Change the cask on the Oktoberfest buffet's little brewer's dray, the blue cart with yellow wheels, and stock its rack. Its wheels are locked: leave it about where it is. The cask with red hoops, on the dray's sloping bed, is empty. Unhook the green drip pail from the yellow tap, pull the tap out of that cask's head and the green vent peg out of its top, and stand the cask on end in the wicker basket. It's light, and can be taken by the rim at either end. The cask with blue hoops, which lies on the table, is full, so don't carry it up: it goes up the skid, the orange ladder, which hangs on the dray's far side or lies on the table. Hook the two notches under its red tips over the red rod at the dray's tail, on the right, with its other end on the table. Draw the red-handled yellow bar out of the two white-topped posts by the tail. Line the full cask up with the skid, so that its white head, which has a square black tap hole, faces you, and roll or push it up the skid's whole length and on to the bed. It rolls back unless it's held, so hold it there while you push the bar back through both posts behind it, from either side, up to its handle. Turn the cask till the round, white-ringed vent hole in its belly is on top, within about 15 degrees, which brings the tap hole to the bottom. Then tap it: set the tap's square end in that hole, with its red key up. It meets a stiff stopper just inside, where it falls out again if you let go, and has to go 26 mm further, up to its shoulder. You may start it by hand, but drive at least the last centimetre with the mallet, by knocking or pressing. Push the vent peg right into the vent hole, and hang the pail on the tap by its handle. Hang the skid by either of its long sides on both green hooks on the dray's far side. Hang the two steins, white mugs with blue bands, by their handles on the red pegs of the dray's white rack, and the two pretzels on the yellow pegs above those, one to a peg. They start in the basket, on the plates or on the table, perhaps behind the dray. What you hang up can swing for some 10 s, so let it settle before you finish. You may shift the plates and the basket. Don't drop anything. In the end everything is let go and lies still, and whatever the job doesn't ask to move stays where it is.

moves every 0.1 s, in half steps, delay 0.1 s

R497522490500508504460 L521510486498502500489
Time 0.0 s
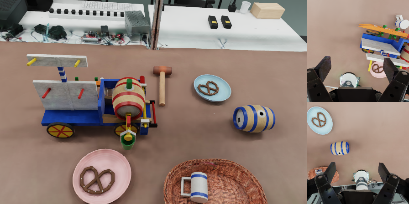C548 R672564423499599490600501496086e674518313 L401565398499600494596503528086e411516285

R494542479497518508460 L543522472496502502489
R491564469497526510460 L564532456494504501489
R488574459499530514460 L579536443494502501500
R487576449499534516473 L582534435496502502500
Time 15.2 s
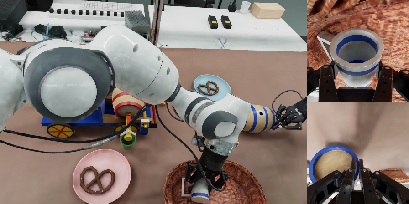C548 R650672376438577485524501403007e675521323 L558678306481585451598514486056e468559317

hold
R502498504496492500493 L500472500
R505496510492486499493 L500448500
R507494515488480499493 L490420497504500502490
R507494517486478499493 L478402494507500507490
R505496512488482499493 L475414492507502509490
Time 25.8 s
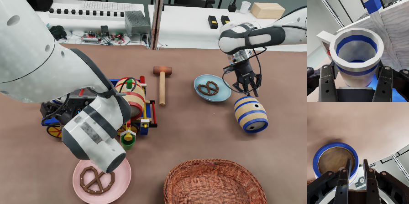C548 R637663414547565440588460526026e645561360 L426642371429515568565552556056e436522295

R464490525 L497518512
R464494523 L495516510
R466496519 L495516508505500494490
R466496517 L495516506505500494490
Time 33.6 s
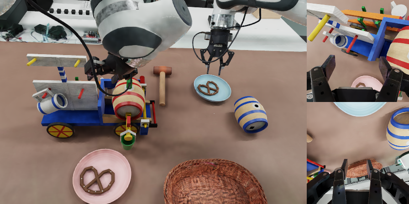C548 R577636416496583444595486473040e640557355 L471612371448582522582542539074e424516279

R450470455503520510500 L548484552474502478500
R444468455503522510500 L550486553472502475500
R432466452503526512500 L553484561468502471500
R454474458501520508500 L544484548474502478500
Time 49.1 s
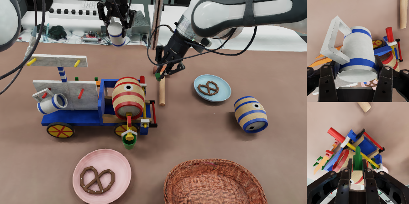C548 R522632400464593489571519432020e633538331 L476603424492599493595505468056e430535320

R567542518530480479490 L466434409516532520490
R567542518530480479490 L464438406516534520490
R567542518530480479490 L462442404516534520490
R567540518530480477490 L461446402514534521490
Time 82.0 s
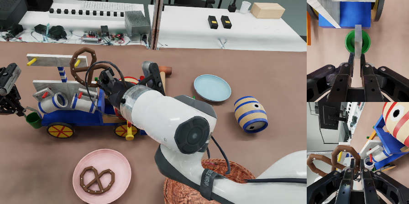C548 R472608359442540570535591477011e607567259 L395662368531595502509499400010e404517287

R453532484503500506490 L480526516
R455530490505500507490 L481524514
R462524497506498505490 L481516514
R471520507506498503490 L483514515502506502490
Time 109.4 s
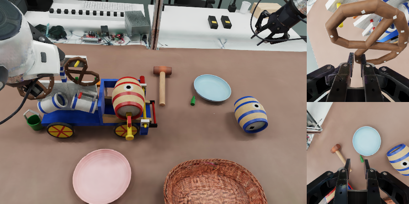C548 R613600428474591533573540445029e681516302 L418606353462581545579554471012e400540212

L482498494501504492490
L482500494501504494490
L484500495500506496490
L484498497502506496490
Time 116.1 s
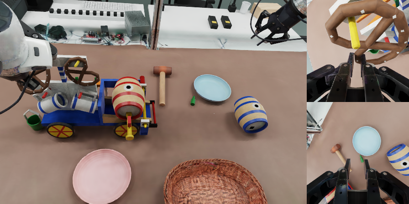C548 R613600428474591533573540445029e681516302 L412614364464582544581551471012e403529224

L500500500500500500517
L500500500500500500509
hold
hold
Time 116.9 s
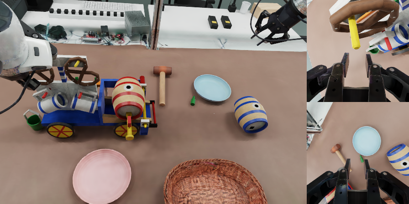C548 R613600428474591533573540445029e681516302 L412614365464582544581551471029e403529224

hold
hold
hold
L509482489
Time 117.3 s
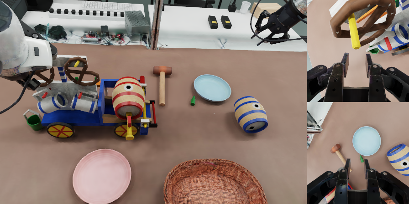C548 R613600428474591533573540445029e681516302 L412614365464582544581551471029e403529224

L518462478
L527440464
L536426451
L558436439497498494500
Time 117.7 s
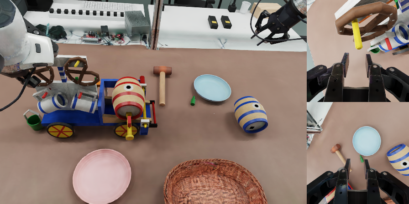C548 R613600428474591533573540445029e681516302 L414608364462581544580553472029e402531223

L574452430493496487500
L572472434491494487500
L578494441487490485500
L585510447483486482500
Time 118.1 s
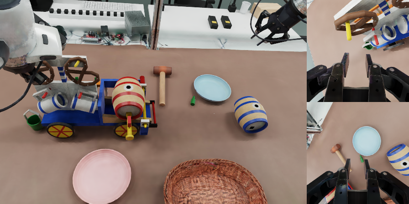C548 R613600428474591533573540445029e681516302 L423602357464583542583549474029e398533220

L593520450480484480500
L576520463481488484500
L579526475479486484500
L586532480478484480500
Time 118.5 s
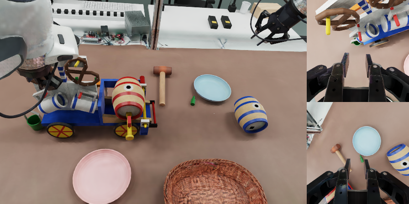C548 R613600428474591533573540445029e681516302 L434604352467588535588542478029e399530224

L598536483474480478500e518446588
L580528483477486484500e512456573
L583530487477484484500
L589532488476484482500
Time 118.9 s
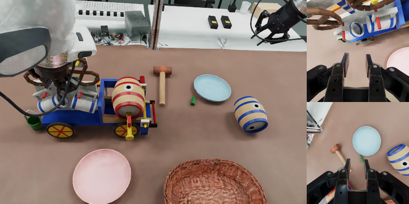C548 R613600428474591533573540445029e681516302 L444609353472592526593533483029e402524233

L600534487476480480500
L579526487479486484500
L585526490479486484500
L591526490480484480500
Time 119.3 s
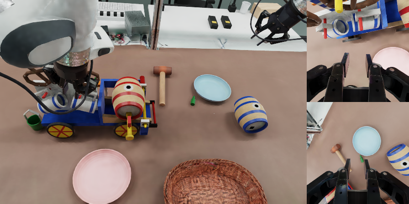C548 R613600428474591533573540445029e681516302 L455613353477596517596525488029e406519244

L603528491478480478500
L583520491481486482500
L585524493481486482500
L591526496482484480500
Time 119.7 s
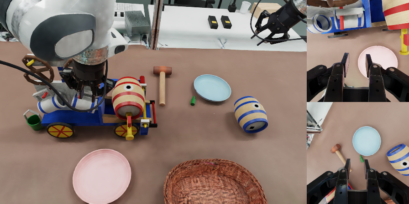C548 R613600428474591533573540445029e681516302 L467618354484598507599516496029e411516255

L603530497480482478500
L583522495483488482500
L584526501483488482500
L588530504483488482500
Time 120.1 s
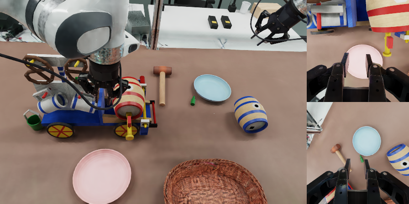C548 R613600428474591533573540445029e681516302 L478623355491600500600509503029e416515265

L596534509482486480500
L578526503485490485500
L568534502487492487500
L556538497489494489500
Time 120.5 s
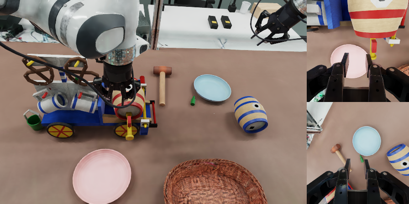C548 R613600428474591533573540445029e681516302 L486628358496600495600504507029e419515273

L551538494489494489500
L545534492491494489500
L539524491493496491500
L529518489495496491500
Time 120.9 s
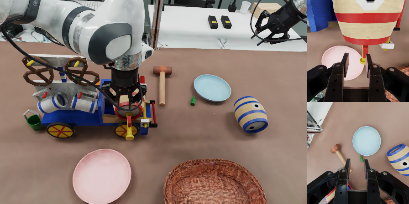C548 R613600428474591533573540445029e681516302 L491635359499600492600502509029e423516280

L523514486495498493500
L519512486495498493500
L516512483497498494500
L516512483497498494500
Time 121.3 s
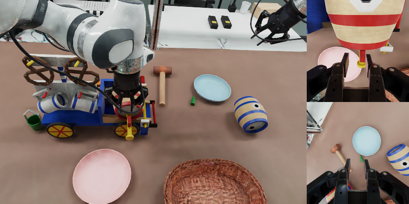C548 R613600428474591533573540445029e681516302 L492638359499600492600501510029e424517282

L514514481496500496500
L512512481496500496500
L510508481
L510502481
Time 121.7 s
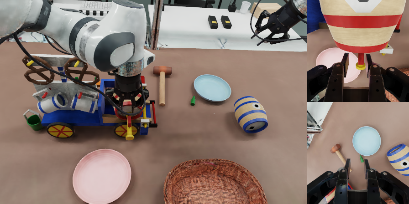C548 R613600428474591533573540445029e681516302 L493640359500600491600501510029e424517284

L508498483
L508496483
L508496483
L508496483
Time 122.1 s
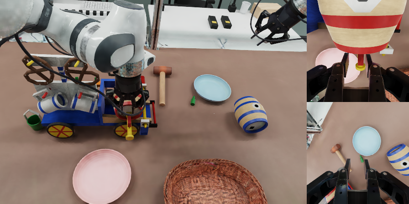C548 R613600428474591533573540445029e681516302 L493640359500600491600501510029e425517284

L508496483
L506496482
L501496486
L497494492
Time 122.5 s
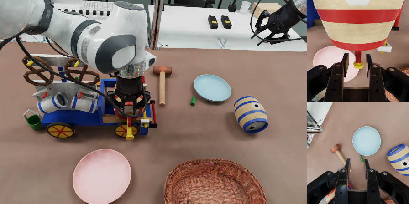C548 R613600428474591533573540445029e681516302 L495641358501599490600500510029e425517284

L494494495
L494492497
L494492497
L494492497
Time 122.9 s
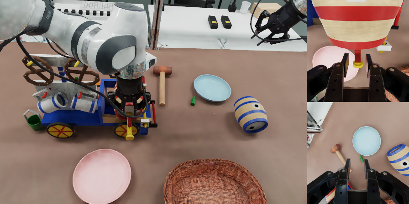C548 R613600428474591533573540445029e681516302 L495641357501599490600500510029e425517284

L494492497
L494492497
L494492497
L494494497
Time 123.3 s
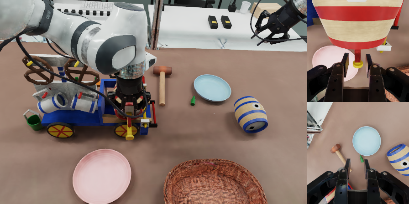C548 R613600428474591533573540445029e681516302 L495640357501599490599500511029e425517284

L494496497
L496498498
hold
hold
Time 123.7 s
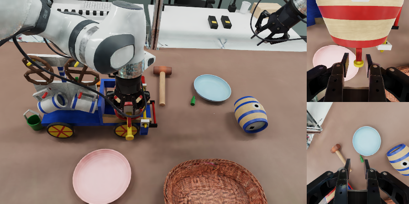C548 R613600428474591533573540445029e681516302 L494640357501600490599500511029e424517283

hold
hold
hold
hold
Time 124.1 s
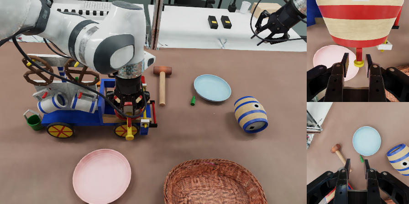C548 R613600428474591533573540445029e681516302 L494640357502600490599499510029e424517283

hold
hold
hold
hold
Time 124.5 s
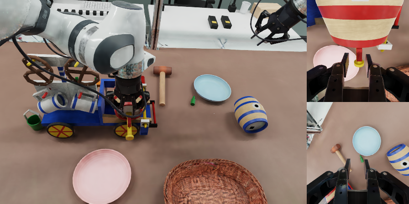C548 R613600428474591533573540445029e681516302 L494640357502600490600499510029e424517283

hold
hold
hold
hold
hold
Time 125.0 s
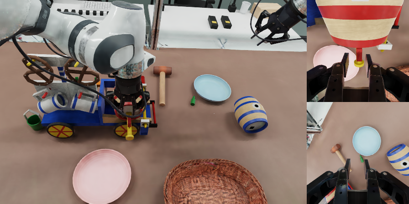C548 R613600428474591533573540445029e681516302 L494640357502600490600499510029e424517283

hold
hold
hold
hold
hold
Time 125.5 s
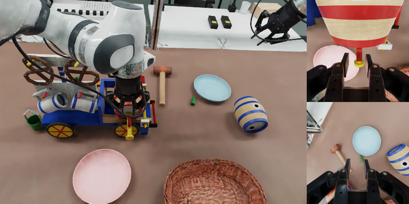C548 R613600428474591533573540445029e681516302 L494640357502600490600499510029e424517283

hold
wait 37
L500512498
L502526498500498498500
L502526498
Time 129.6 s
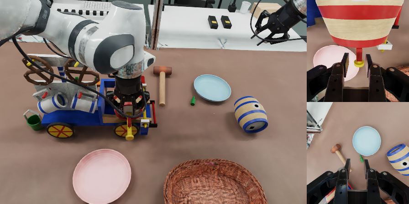C548 R613600428474591533573540445029e681516302 L494640357501599490599500510029e424517283

L504532500
L504532500
L504532500
L504524500
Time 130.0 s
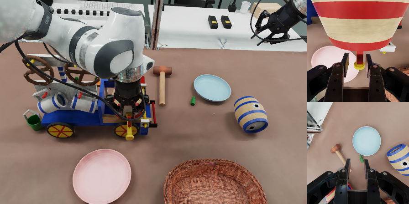C548 R613600428474591533573540445029e681516302 L494644356502599489599499511029e425517285

L504522500
L504522500
L504522500
L504524500
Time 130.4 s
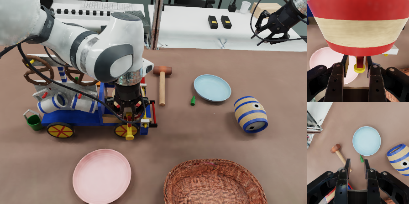C548 R613600428474591533573540445029e681516302 L494647356502599489599499511029e426518286

L504520500
L506516501
L506510501
L504508500
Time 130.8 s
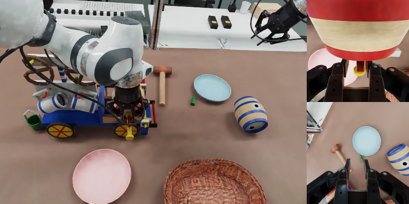C548 R613600428474591533573540445029e681516302 L494649356502599489599499511029e426518287

L504506500
L504506502
L504506502
L504506500
L504506500
L504506500
L504506500
L504506500
L502504500
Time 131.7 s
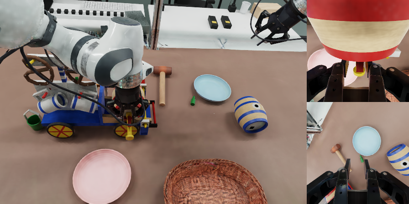C548 R613600428474591533573540445029e681516302 L494649356503599489599498511029e426518287

hold
hold
hold
L500500502500500500471
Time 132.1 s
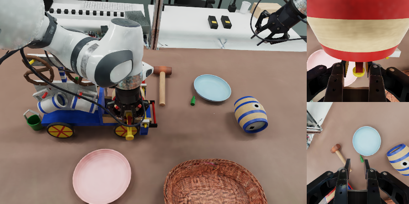C548 R613600428474591533573540445029e681516302 L494649356503599490599498511029e426518287

L500500502500500500471
L500500502500500500472
L500500502500500500488
L500500502500500500488
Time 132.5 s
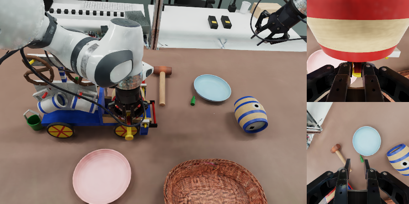C548 R613600428474591533573540445029e681516302 L494649356503599490599498511012e426518287

L500500502500500500488
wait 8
L500502496
L501504490
L501506488
L502506482
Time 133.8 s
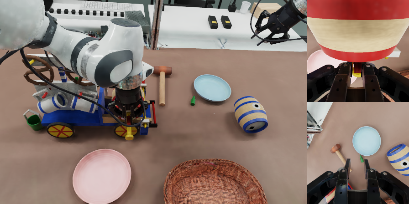C548 R613600428474591533573540445029e681516302 L494649356503599490599498510012e426518287

L500506476
L500506474
L499506468
L499504464
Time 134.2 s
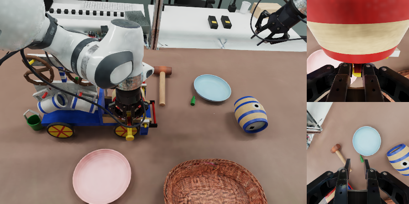C548 R613600428474591533573540445029e681516302 L495650356503599490599498510012e426518287

L499502462
L500500460
L500498456
L500498456
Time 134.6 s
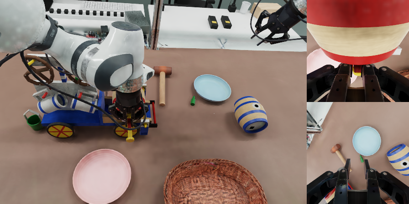C548 R613600428474591533573540445029e681516302 L495651353503599490600498510012e426518286

L498498456
L498496456
L498494458
L498494456
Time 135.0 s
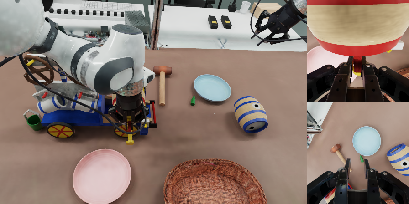C548 R613600428474591533573540445029e681516302 L495651351503599490600498509012e426517285

L498494456
L498494458
L498494458
L498492458
